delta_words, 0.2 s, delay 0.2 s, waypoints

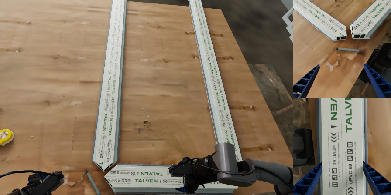R 270 880 169, -34 94 -1, -1 0 100, 78. L -178 789 109, 49 74 46, 68 0 -73, 100. Camera 941, 13 83 54, 99 -15 0

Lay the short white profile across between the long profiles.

R right 2 down 31 near 1 tipaway 0 close 41 L near 1 ccw 1 open 1
